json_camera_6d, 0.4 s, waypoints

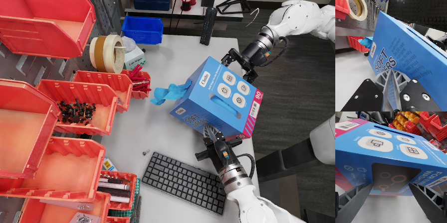R 219 -112 685, -66 73 19, -74 -58 -33, 79. L 134 52 619, -26 -73 63, 92 -38 -6, 0. Camera 731, 0 -46 -89
{"right": {"position": [0.219, -0.112, 0.685], "rotation": [0.135, 0.360, -0.923, -0.743, -0.580, -0.335], "gripper": 0.079}, "left": {"position": [0.134, 0.052, 0.619], "rotation": [-0.287, -0.562, -0.776, 0.921, -0.384, -0.063], "gripper": 0.000}}

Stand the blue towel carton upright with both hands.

{"right": {"position": [0.234, -0.146, 0.690], "rotation": [0.270, 0.506, -0.819, -0.557, -0.612, -0.562], "gripper": 0.079}, "left": {"position": [0.149, -0.003, 0.624], "rotation": [-0.252, -0.555, -0.793, 0.947, -0.310, -0.084], "gripper": 0.000}}
